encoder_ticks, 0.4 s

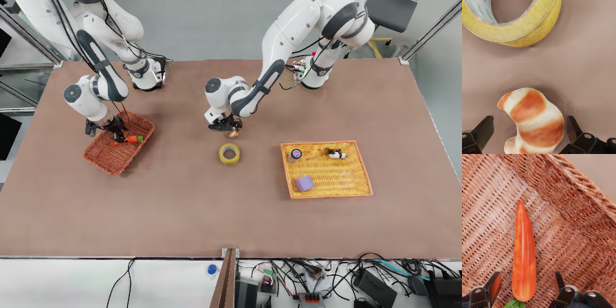R joints -5 4 -2 -156 0 162 72, 401 -566 60, 1 0 -100, -97 -22 -1, 65. L joints -46 41 -16 -98 23 130 -62, 353 4 32, 5 18 -98, -18 -97 -18, 84. Camera 827 27 938, -34 -2 -94, 0 100 -2
1997,2099,2020,271,2051,3891,2863,65,1530,2513,1869,927,2307,3523,1338,84

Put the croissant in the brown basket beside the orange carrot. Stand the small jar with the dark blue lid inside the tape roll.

2064,1893,2085,267,2057,3688,2909,74,1574,2386,1837,884,2258,3438,1404,85
